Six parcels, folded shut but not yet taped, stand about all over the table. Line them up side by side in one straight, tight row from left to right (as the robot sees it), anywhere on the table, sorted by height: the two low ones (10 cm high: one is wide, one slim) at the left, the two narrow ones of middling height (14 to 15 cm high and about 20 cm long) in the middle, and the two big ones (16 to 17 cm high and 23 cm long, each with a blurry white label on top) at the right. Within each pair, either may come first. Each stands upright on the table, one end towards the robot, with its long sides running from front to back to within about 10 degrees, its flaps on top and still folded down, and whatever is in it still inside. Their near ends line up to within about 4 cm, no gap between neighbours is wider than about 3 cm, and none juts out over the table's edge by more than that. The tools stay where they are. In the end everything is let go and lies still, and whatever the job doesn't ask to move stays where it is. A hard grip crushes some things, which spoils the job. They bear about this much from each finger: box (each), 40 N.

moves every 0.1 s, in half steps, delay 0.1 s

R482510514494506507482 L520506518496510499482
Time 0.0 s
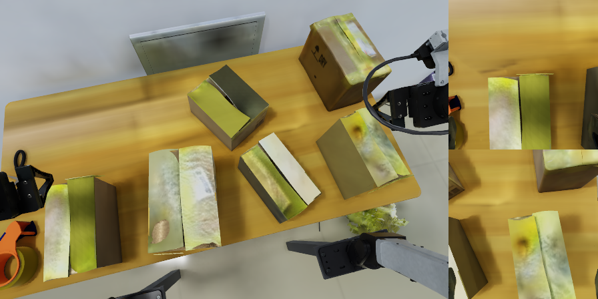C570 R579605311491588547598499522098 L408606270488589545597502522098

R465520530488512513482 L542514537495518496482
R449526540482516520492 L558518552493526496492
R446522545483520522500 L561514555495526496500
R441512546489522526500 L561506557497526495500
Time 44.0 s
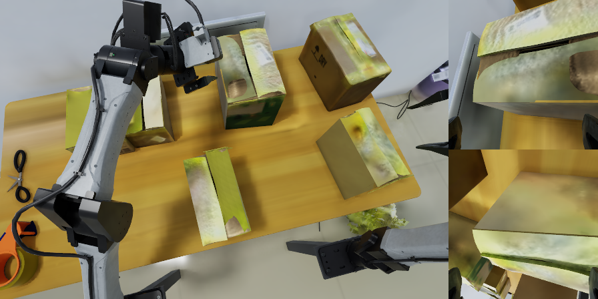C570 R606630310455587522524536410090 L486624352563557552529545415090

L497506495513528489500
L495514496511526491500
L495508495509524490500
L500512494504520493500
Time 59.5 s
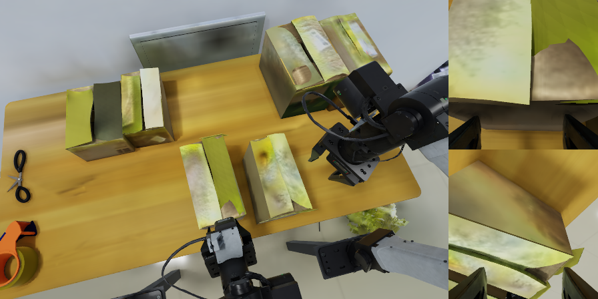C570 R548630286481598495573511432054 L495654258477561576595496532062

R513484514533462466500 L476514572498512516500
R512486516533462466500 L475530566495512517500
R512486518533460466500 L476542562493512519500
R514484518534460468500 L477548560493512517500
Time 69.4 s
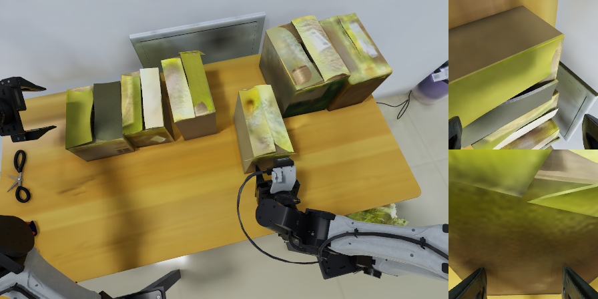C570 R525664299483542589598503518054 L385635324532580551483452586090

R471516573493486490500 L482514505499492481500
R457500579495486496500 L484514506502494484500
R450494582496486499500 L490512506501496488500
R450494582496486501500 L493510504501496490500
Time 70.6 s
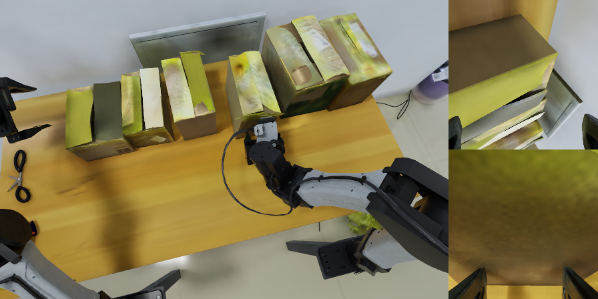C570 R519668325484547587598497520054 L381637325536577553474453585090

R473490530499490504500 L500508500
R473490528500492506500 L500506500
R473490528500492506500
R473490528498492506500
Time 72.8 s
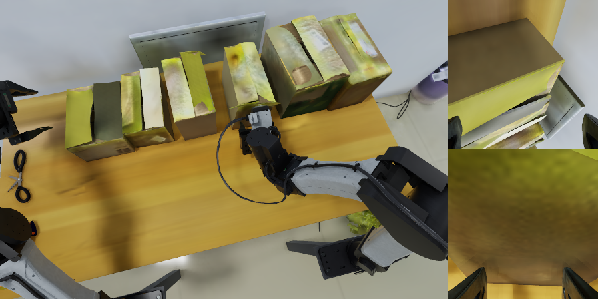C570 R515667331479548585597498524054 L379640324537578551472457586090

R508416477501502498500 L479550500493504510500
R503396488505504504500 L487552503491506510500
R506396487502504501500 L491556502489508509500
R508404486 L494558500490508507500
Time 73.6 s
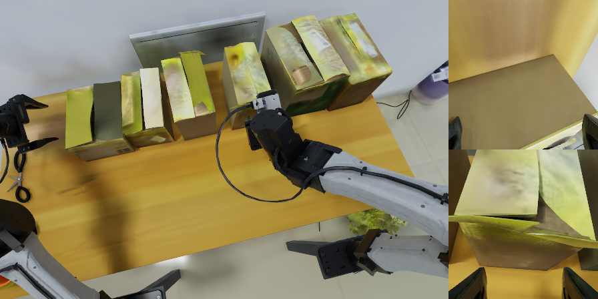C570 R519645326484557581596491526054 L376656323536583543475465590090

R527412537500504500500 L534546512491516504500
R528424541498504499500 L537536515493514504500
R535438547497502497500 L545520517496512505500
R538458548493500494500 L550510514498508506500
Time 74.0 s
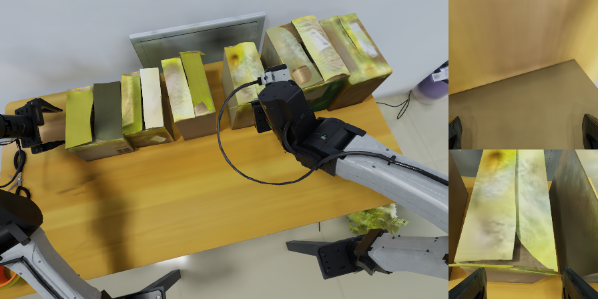C570 R522631332486558580597491523054 L380663325539585537479469593090

R551476548488498490500 L560504509498500506500
R557486541486496490500 L565480506500492506500
R565486529484496491500 L572454510504490507500
R567486519483494493500 L582450517505494505500
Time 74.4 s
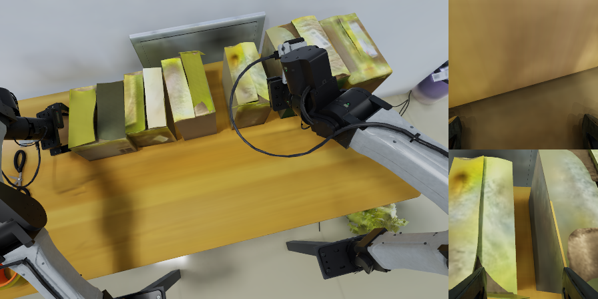C570 R532626341490563577597489521054 L388670325539586534479472594090

R569486505485494496500 L589458523
R571486493484494498500 L591464524
R569480476484492498500 L593466522
R567464467489492501500 L594466520
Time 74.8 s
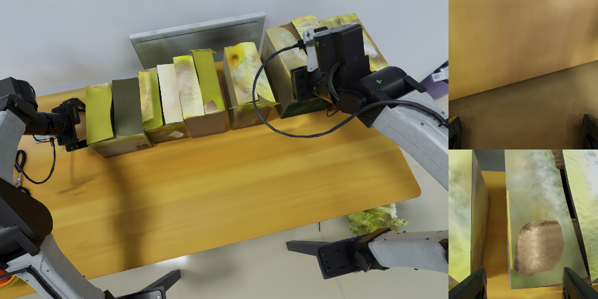C570 R545627343494572569597488522054 L400668328536587534478472593090

R564450456493492502500 L588466521
R562444449495494505500 L580464518
R557444445493494504500 L572464516
R556448443491494504500 L567464515506502500500
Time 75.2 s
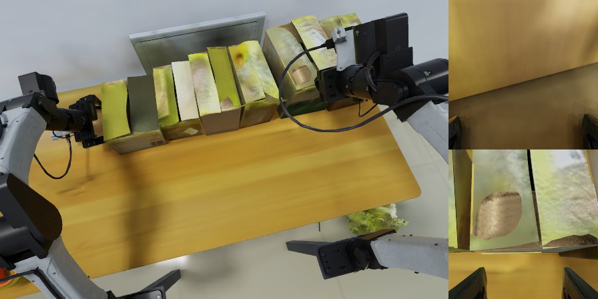C570 R558623338494578562597489523054 L410668330535588534477473594090

R550448441490494506500 L555464511507504498500
R546446438490494506500 L545462511507504498500
R528454452496494505540 L522456504509504498500
R514464465501494504540 L504450501509504498500
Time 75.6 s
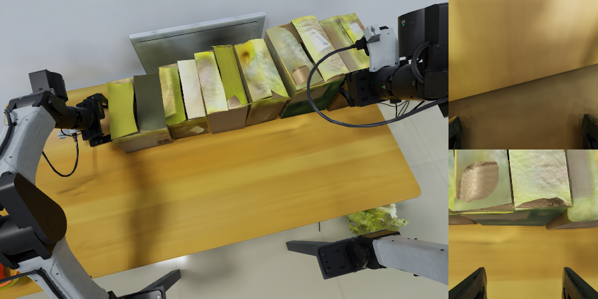C570 R568617330493583555597492524065 L414669331534588533477474594090

R506476471501496502523 L493424496508516502500
R508482471499498502506 L483398495506526508500
R508480471 L477386502514538518508
R511476470499500502500 L470404496514546525508
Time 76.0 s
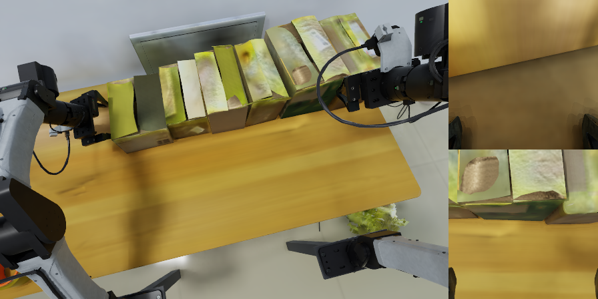C570 R570615327491584553597494525098 L413655328536589528484476596094

R511476470 L473434478511548528500
R510476472 L470446473512550532500
R508478471499500502500 L473448463512548537500
R509478469 L473444461516548538500
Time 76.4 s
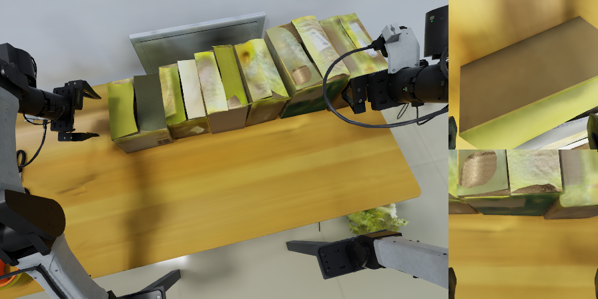C570 R571613324491585552597495525098 L411646323533592522508474596097

R510478472 L479438448518548540500
R511480470 L483422435522546539500
R509480469499500502500 L485420429524546540500
R509478469 L484426431524546540500
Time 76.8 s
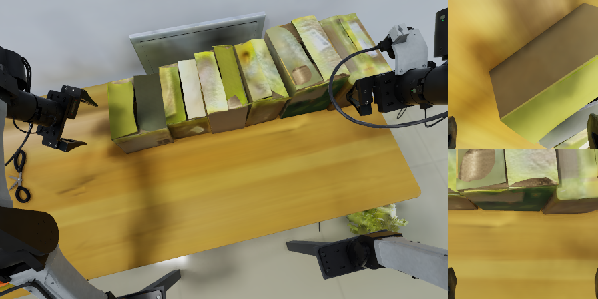C570 R573612322491585551597495524098 L410641315526594520529472592097

R508480471 L485436429522546541500
R508480471499500502500 L487444430520544541500
R509480469 L487444430520544539500
R509480469 L485442429520544539500
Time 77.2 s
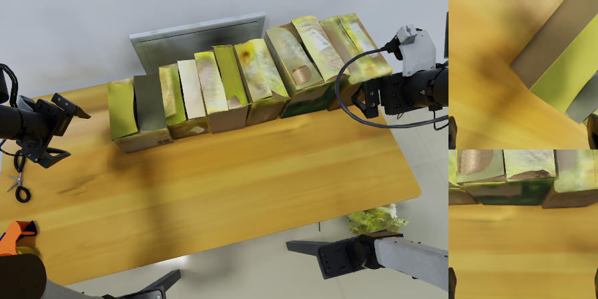C570 R574610320491586550597496524098 L410632304517595525551470580097

R509482469 L484440431520546541500
R509482469499500502500 L486440432518546540500
R509480469 L488440432517546542500
R509482469 L490442433515546542500
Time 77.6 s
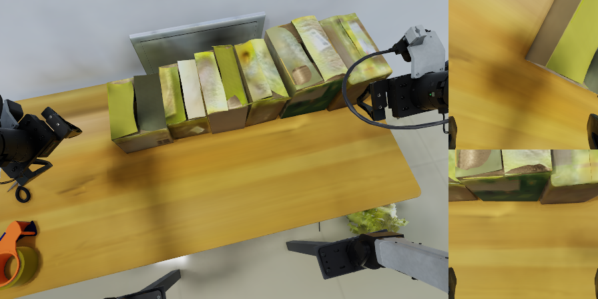C570 R576609318491587549597497523098 L409624293509595531570472565097

R507482469499500502500 L490444431513544541500
R507482469 L491444429511544541500
R505484474 L492462448508532531500
R503486474 L494464455506532531500
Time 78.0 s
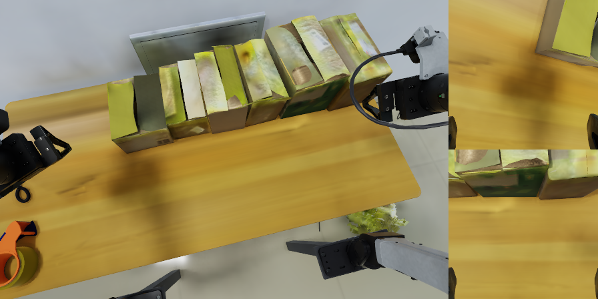C570 R577607316491587548597498523098 L409616283500593538585480548097

R503486474499500502500 L495470457505528528500
R503486474 L494468455505528528500
R502488478 L493472465506520524500
R502490478 L494476469504518522500
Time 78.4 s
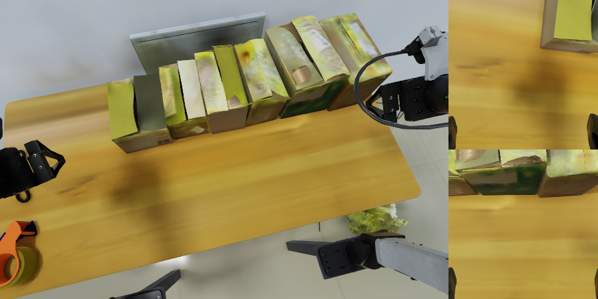C570 R578606315491588547597498522098 L409612278496591540592488536097

R503490476 L495482472503516519500
R503488476 L496482470503516519500
R500488477 L496480470503514518500
R500488477 L495480472503512518500
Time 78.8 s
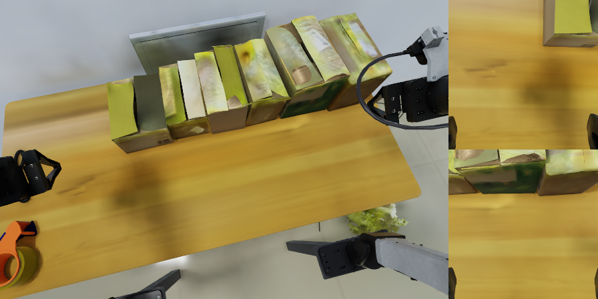C570 R579606314491588547597498522098 L409609275494590542595493529097

R500490477 L497482474504512516500
R502490478500500500500 L496482476504512516500
R502490478 L496484476502510515500
R502490480 L497488482501508513500
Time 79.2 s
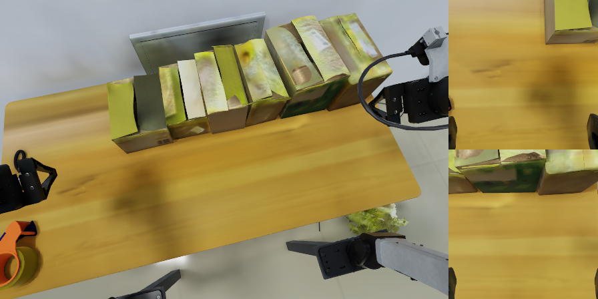C570 R579606313491588547597498522098 L409607272492590544597497524097

R501494482 L496490486501506511500
R499494481 L494490490504504509500
R499494481 L494490490504502509500
R499494481 L496490491502502509500
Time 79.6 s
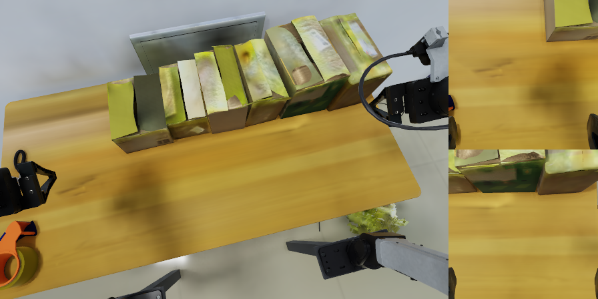C570 R579605313491588547597498522098 L408607272491590543597498523097

R500494485 L496492491502502509500
R498498491 L498492493502502507500
L497496495
L499500498
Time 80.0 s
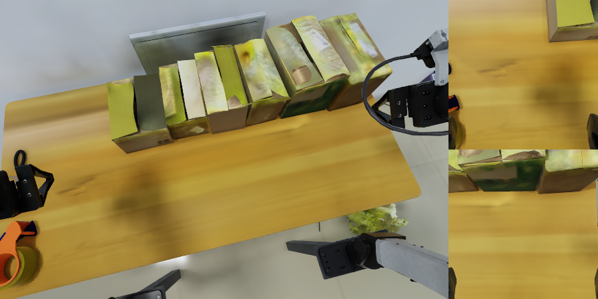C570 R579604311491587548597498522098 L408606271489589544597501522097

hold
hold
hold
hold
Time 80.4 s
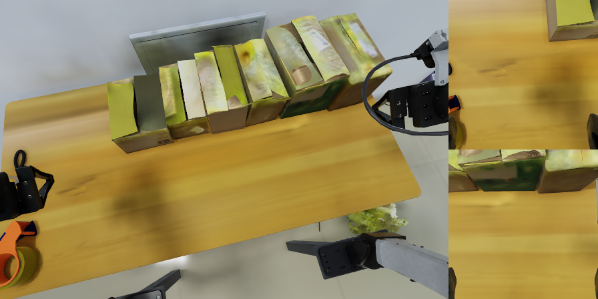C570 R579604311491587548597498522098 L408606270489589544598501522097

hold
hold
hold
hold
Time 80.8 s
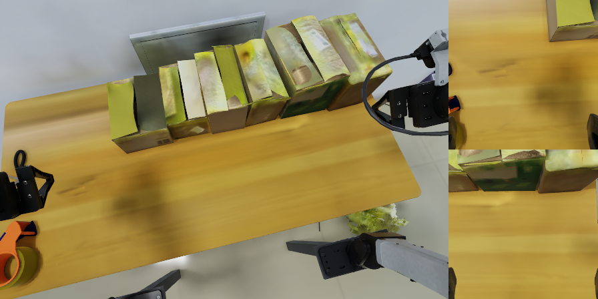C570 R579604311491587548597498522098 L408606270489589544598501522097

hold
hold
hold
hold
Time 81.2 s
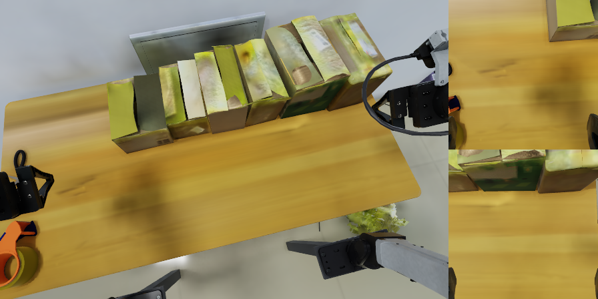C570 R579604311491587548597498522098 L408606270489589544598501522097

hold
hold
hold
hold
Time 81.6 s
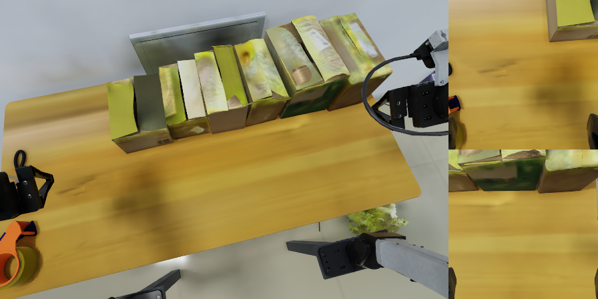C570 R579604311491587548597498522098 L408606270489589544598501522097

done
